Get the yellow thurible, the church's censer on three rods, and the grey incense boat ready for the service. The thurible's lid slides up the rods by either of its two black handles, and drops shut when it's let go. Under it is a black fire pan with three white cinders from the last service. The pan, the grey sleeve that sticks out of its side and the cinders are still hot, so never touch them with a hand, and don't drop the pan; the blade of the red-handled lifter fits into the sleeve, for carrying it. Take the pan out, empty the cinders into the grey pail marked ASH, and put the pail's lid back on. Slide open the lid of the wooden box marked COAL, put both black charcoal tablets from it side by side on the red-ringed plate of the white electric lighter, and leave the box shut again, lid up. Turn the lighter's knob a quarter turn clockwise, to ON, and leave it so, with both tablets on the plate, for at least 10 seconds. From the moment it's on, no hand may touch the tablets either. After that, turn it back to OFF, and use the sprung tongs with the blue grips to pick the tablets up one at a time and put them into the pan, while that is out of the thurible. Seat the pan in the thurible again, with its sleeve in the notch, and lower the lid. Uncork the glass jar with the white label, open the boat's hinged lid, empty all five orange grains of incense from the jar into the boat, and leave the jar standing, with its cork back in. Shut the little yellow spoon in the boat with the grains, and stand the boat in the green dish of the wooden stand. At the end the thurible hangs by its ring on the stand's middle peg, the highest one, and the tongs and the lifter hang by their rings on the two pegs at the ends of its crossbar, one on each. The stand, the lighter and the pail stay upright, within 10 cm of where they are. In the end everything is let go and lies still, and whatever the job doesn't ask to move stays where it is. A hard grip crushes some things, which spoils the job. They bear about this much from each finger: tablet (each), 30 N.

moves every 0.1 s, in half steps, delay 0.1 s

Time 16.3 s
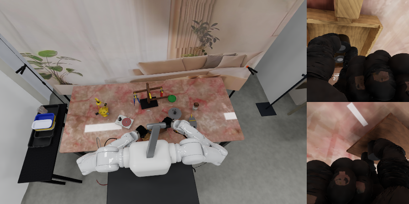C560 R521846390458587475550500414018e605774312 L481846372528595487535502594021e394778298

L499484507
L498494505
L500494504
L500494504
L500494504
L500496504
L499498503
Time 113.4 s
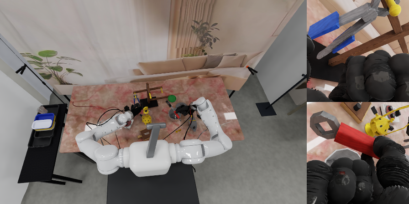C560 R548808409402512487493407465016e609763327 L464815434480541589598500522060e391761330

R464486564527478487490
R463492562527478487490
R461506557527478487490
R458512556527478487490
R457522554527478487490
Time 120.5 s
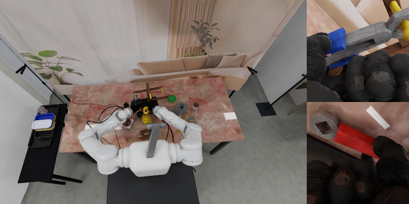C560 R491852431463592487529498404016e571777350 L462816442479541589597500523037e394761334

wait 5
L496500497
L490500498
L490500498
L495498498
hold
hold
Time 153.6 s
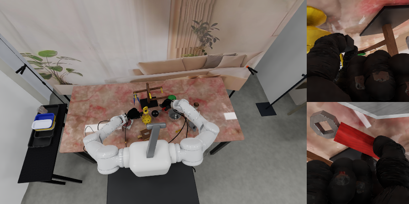C560 R524836430462588473552497415016e596765346 L473839415566575500549457576012e399771329

L499464498
L500448500
L502444504
L502446504
L502444504
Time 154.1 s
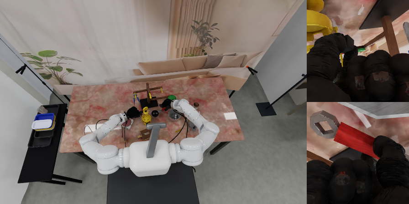C560 R524836430462588473552497415016e596765346 L473831414565576499549458576012e395768328

L502462504
L502482504
L501494502
L501494502
L499494503
L499494503
L501496502
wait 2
R484500490
R466502481
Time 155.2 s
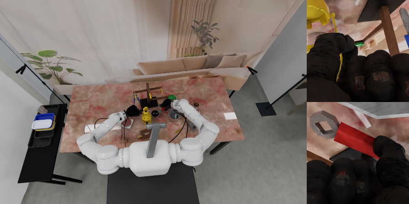C560 R523836430462588473552497415016e596765346 L473825414565576499550458576012e392765327

R457504470
R453506467501500502490
R456506468
R459508469
R473506480
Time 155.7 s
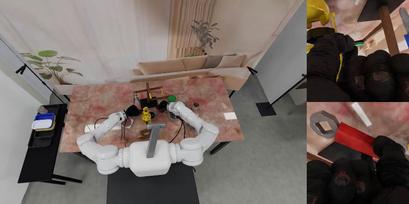C560 R514836425461588475551498414016e595767344 L473825414566576500549458576012e392765327

R476504483
R478506486
R474506483
R483506488
R486504489
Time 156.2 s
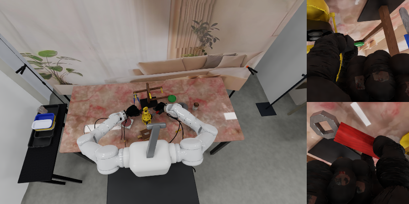C560 R509836421461588474551498414015e594768344 L473825414566576500549458576012e392765327

R487504491
R483504488
R483506488
R483506488
R489504490
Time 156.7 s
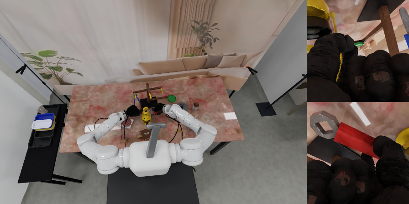C560 R506836420461588474551498414015e593769344 L473825414566576500549458576012e392765327

R495504494
R498504496
R498504496
R498504496
R498504496
R497502499
hold
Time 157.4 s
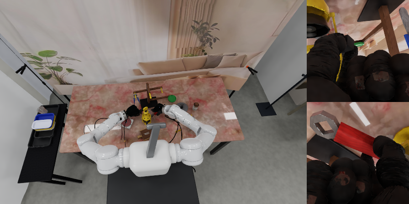C560 R505837419461588474551498414015e593770344 L473825414566576500549458576012e392765327

hold
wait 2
R500508500
R500514500500498500490
R499516498
R499516498
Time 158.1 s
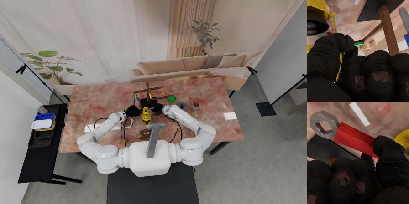C560 R505838419461588474552498415015e592770344 L473825414566576500549457576012e392765327

R499512498
R499512498
R497512499
R497510499
R499504498505498491490
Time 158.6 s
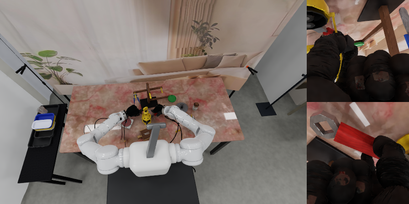C560 R505841419461588474552498415015e591771344 L473825414566576500549457576012e392765327

R499500498509500482490
R495494498508500489490
R495496498
hold
hold
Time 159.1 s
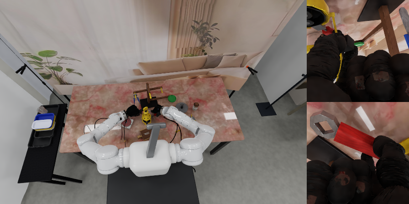C560 R504842419468592478552498415015e591771344 L473825414566576500549457576012e392765327

hold
R511500508
R520500515
R527500518
R524498517
R520498515
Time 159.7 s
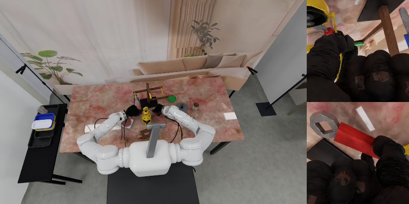C560 R507842421468592478552498415015e592770344 L473825414566576500549457576012e392765327

R511496510
R511496510
R511498510
R515498513
R515496513
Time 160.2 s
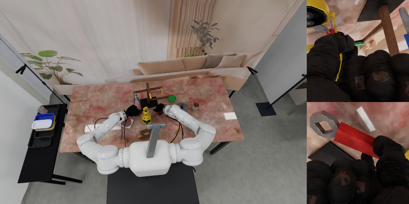C560 R510842422468592478552498415015e592770344 L473825414566576500549457576012e392765327

R511496510
R505496506
R502496504
R502496504
R502496504
R502496504
hold
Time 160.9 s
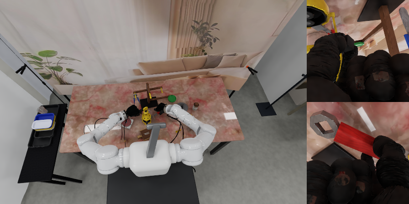C560 R512842424468592478552498415015e593769345 L473825414566576500549457576012e392765327

hold
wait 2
R503492505513492496490 L500518500
R505482511527484492490 L500536500
R506478508531482490490 L498550496
R509478505531482490490 L498552496
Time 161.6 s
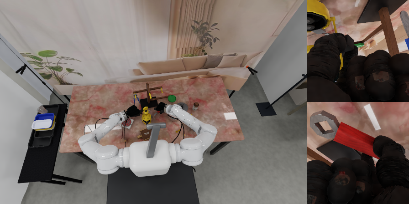C560 R513839426473596488558506419015e594768344 L473828415566575500549457575012e394767328

R508478503531482490490 L498552496
R510478502531482490490 L498554496
R509478500532482489490 L497536495496498502527
R510478502532482489490 L497516495496498502527
R509480500531482492490 L478482495497500499518
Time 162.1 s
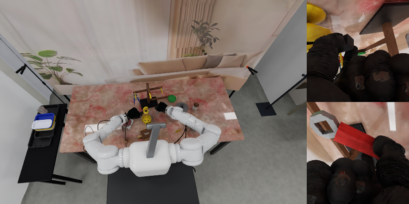C560 R515833428483598513572522434015e599765342 L473838415566575500549457576022e399770329

R509480500529484491490 L458458496
R507490497517490494490 L462466500
R503490496515490495490 L467462491492500493500
R505486502521488492490 L464454480484500485500
R504486500522488494490 L452450483487500486500
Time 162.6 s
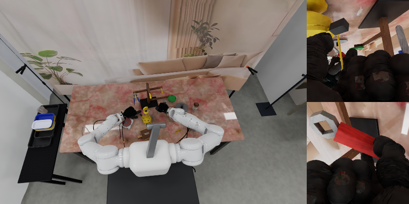C560 R517828428486594532581529449015e603762340 L466829413570572496547459578032e392766326

R507486501520490495490 L457450480487498486508
R507488501519490493490 L457448476483494484508
R504488500521488492490 L455448471483494484500
R502492499513492496490 L472472478489496492500
R503492501513492496490 L474472477489494492500
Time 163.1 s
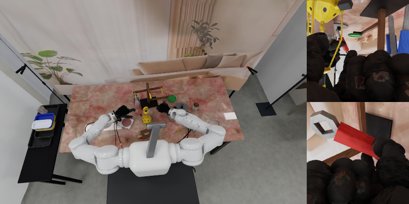C560 R519825429488587548587533462015e605760339 L456816408579560490538463585039e383759318

R504488505520490495490 L468460471487490486500
R506490504520490495490 L461458470485488487500
R507488505523488491490 L466456465484486485500
R504486509528486489490 L466450461484482481500
R504490509519490493490 L476470469488486488500
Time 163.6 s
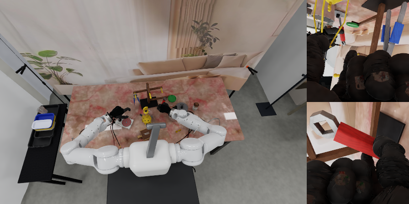C560 R519821431487577562592533478015e606759339 L448804402588547493523469592039e377751309

R504492509520488495490 L484474472489484490500
R504486513529484491490 L488464470488476484500
R502486519532484489490 L493466466487472482500
R499486521532484489490 L502472468488472479500
R497488526532484489490 L514480473489472481500
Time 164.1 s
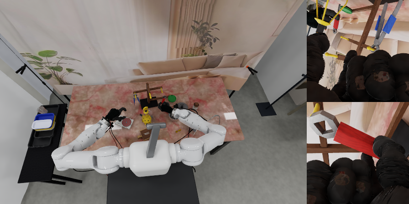C560 R521817434484561578596528498015e605759340 L444794397594534509499477597039e372741300

R496490529531484490490 L522488476489472481500
R493490532531482490490 L534494479492472479500
R490492536532482489490 L541500485493470481500
R494496525520492495490 L553504490493470481500
R495500509 L559506494495472480500
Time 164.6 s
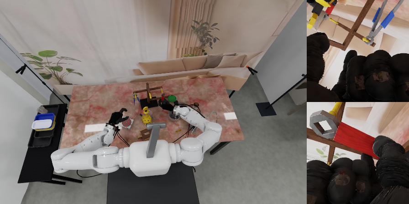C560 R520815442477539589597517518015e600761345 L450790394592519535468485593039e373743298

R495502498 L568512499496472478500
R494502496 L572518503499470479500
R494502496 L576522506499472479500
R496502497 L570524507498474481500
L554522507498482487500
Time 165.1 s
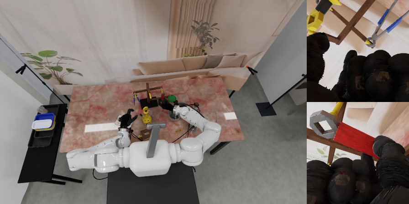C560 R520815442477538589597517518015e599761345 L465792396581504559442493581039e383764303

L543518506498486492500
L534518506499488494500
L531514505499490494500
L522514505500492496500
L518510505500494496500e533530486
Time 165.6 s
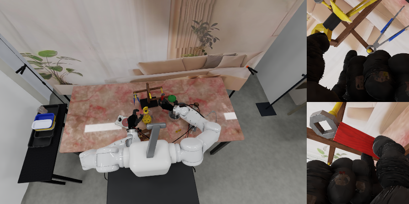C560 R520815442476538589597517518015e599761345 L475795398573498568432498573039e396779305

L515510504498494496500e532528483
L512512503498494496500
L512510503499496498500
L512510503499496498500
L509508500499496498500e525518483
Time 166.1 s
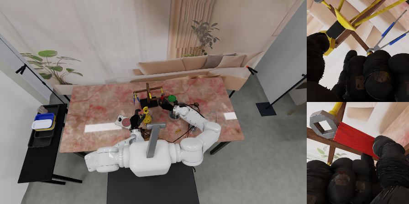C560 R520815442476538589597517518015e599761345 L479797399570495571429500570039e402784303

L504508500e518514482
L499510498
L499506498
L499504498
L499504498
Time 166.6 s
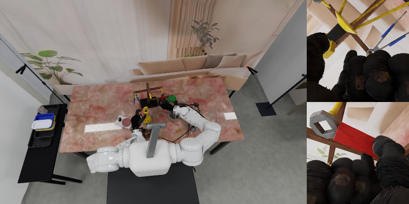C560 R520815442476538589597517518015e599762346 L480797399569495572428500569039e405786302

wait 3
R498500510
R496502520
R494498525
R493494528
R495492527
R495492527
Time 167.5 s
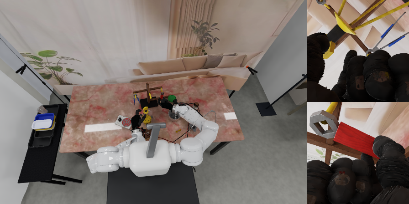C560 R519816446476539589597517519015e596763348 L480798399569495572428501569039e405786301

R496494524
R495494522
R496494520
R497496517
R498496519
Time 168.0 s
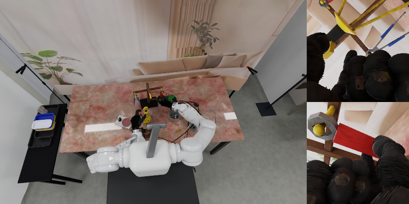C560 R518816451476539589597517518015e592763351 L480798399569495572428501569039e405786301

R498494519
R498492514
R499492507
R500494504
R500494504
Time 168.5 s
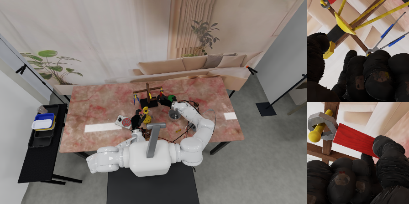C560 R517816453476539589597516518015e590764352 L480798399569495572428501569039e405786301

R499494503
R499494503
R501496502
R501498502
hold
hold
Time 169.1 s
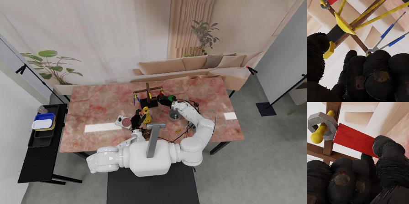C560 R517815453476538589597517519015e590764352 L480798399569495572428501569039e405786301

hold
R503504501
R504508500
R502506499500502500525
R497504499498502501525
R496506497498500501517
R498506496
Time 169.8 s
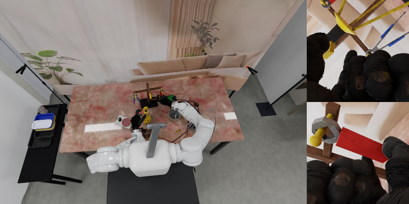C560 R518815454477538590597517517032e590764352 L480798399569495572428501569039e405786301

R498506496
R498506496
R498504496
hold
hold
